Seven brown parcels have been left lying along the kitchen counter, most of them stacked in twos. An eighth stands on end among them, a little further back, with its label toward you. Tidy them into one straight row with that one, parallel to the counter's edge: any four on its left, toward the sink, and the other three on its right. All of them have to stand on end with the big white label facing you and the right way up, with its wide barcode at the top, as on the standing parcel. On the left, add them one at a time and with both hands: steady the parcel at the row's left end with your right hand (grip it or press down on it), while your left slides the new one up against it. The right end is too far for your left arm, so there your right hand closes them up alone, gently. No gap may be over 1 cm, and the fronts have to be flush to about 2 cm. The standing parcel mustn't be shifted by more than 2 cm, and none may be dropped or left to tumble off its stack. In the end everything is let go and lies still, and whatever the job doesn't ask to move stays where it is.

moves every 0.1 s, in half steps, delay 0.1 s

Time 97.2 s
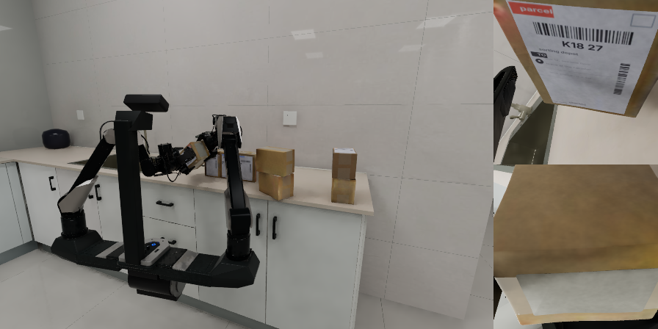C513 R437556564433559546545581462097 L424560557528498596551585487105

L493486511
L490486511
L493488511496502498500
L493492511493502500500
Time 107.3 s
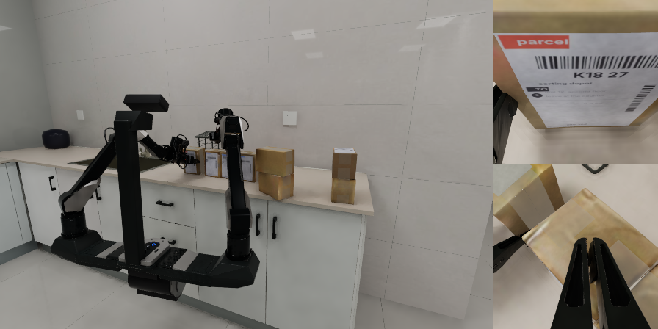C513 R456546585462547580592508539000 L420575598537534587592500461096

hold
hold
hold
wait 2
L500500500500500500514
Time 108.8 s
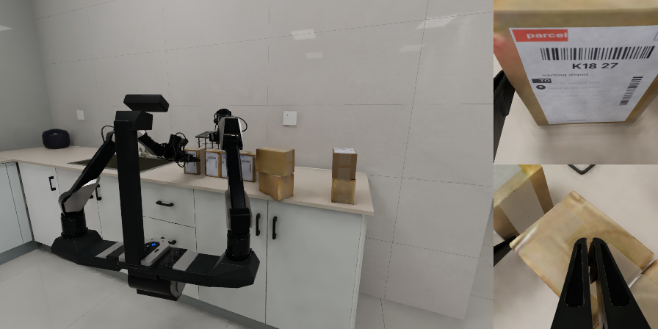C513 R456548587472549583595503530000 L419569594537533587592500460105

R482530513499512494500 L477460460498502501500
R485530507500506496500 L473474467499504503500
R492532503 L454494472500510504460
R496536498 L439508474503516505460
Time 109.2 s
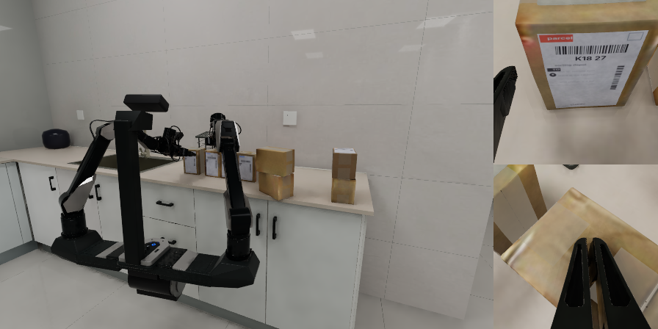C513 R454555590478550584597500525000 L415563586542534584589502455092

R500530496 L429516492505518504460
R499536494 L435520505508518502460
R499532494 L435524528510512501460
R497528492493500500500 L435530543507510500460
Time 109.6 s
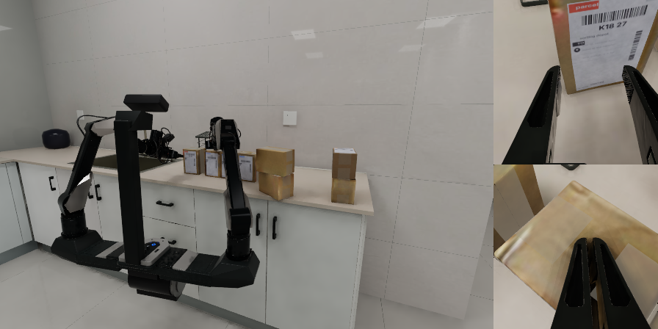C513 R454556590478546586597500525000 L404565586553529580582506443028

R497526492492500498500 L447524540506506501472
R499526494492500498500 L454528547502504503489
R499528494492500498500 L461530555502510503500
R499526494492500498500 L466524547
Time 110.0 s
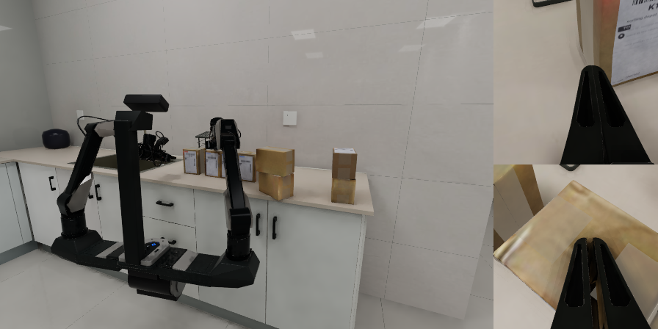C513 R454556590478546586597500525000 L396570594560527576577509436000

R499526494492500498500 L487526551497508502500
R499526494492500498500 L514526553496518500500
R499524494492500498500 L505522546496510500500
R499522494492500498500 L510528536493510500500
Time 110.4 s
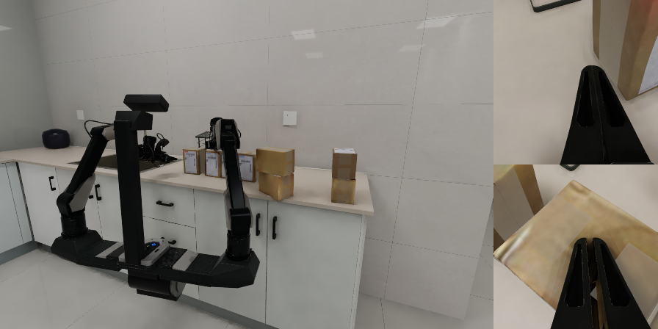C513 R454556590478546586597500525000 L397574603565528570571509430000

R499524494492500498500 L524520527493514497500
R500524496493500497500 L523520530493512497500
R500524496493500497500 L517522524494510499500
R500524496492500498500 L510514520497508499500
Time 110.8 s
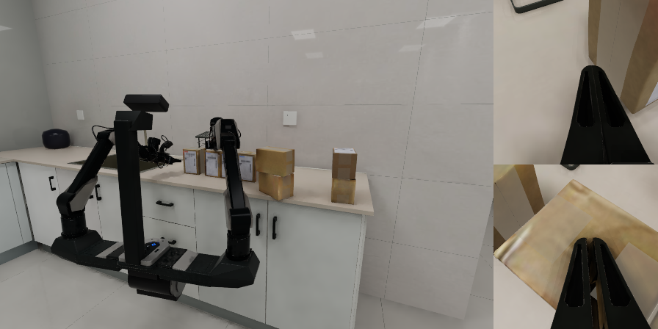C513 R454556590478546586597500524000 L402577607573530562564504423000

R500524496492500498500 L507512515497506499500
R500524496493500497500 L506510513494504499500
R501524497494500499500 L507512512494504499500
R501524497493500500500 L505510511497504499500
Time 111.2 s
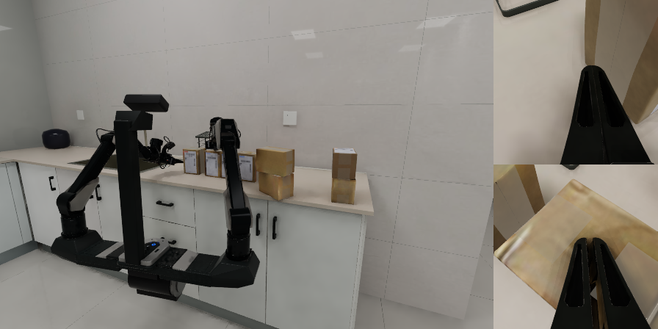C513 R454556590478546586597500524000 L405579609576530558560503420000

R501524497492500498500 L505512511497506499500
R501524497493500497500 L506512510496506498500
R502524499493500497500 L501510509
R499524498494500499500 L496508505
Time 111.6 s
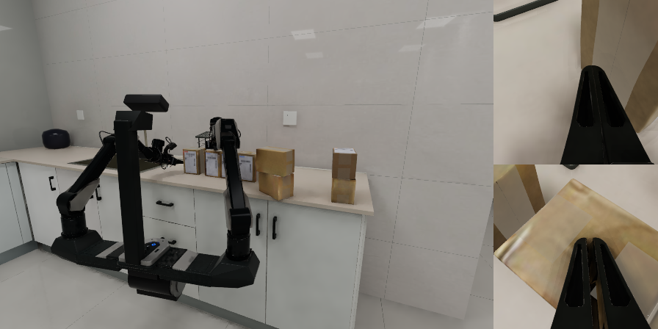C513 R454556590478546586597500524000 L407580610579530554556501417000

R501522497494500499500 L495504503
R501524497493500497500 L495502503
R501522497492500498500 L495502503
R501522497492500498500 L495502503
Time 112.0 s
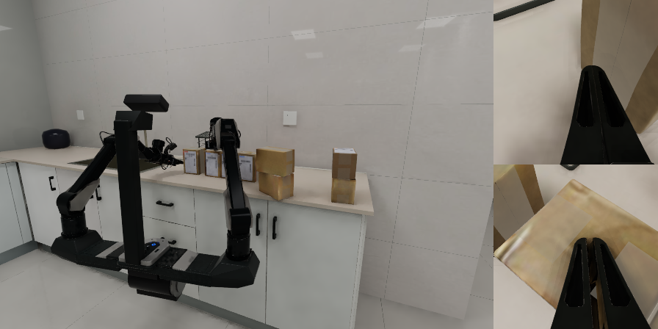C513 R454556590478546586597500524000 L407580610579530554556501417000

R501524497493500497500 L495502503
R502522499494500499500 L497502502
R499522498494500499500
R501522497494500499500
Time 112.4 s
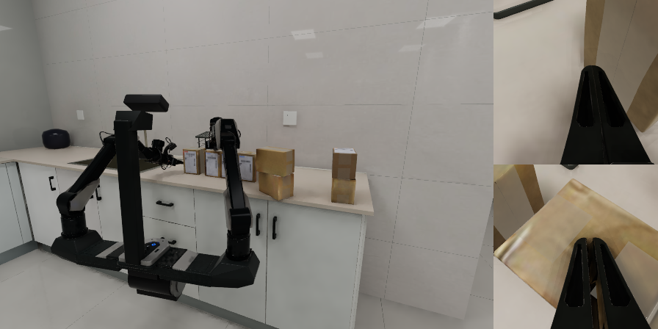C513 R454556590479546586597500524000 L406580610578530554557501418000

R501522497493500497500
R501522497493500497500
R501522497492500498500
R499522498493498500500
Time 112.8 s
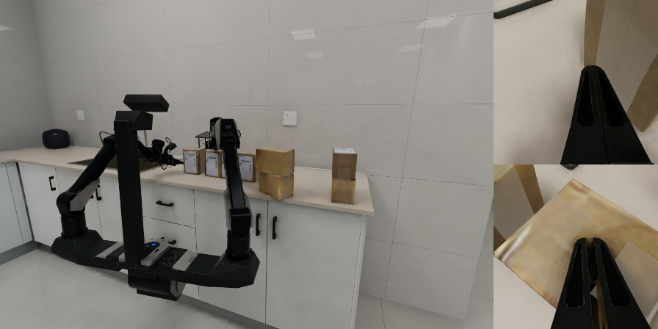C513 R454556590479546586597500524000 L406581610578530554557501418000

R499522498494500499500
R499524498494500499500
R501522497494500499500
R501522497493498497500
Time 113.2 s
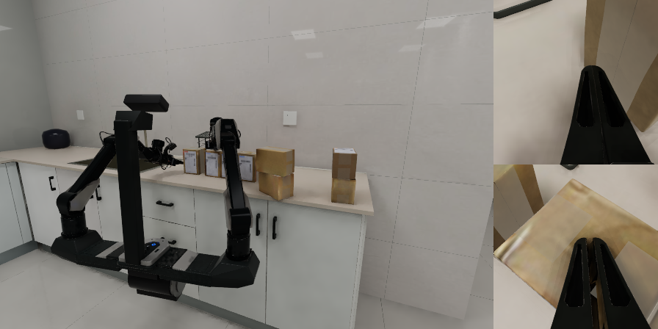C513 R454556590479546586597500524000 L406581610578530554557501418000

R499522498493498497500
R501522497493500500500 L514500496
R501522497493500500500 L531500493
R501522497493500497500 L542500488
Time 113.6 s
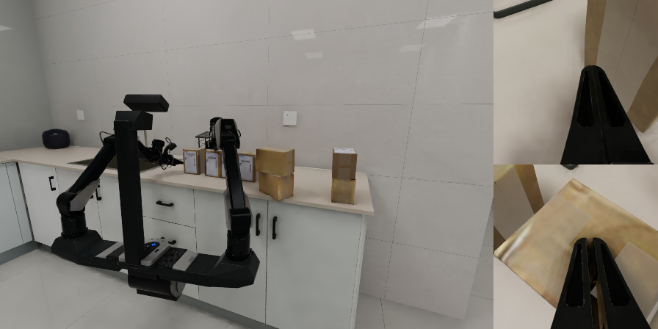C513 R454556590479546586597500524000 L407581611578530555558500418000

R499522498493500497500 L548500482
R499522498494500499500 L541500482
R499522498494498499500 L536498482
R499522498493498497500 L531498486
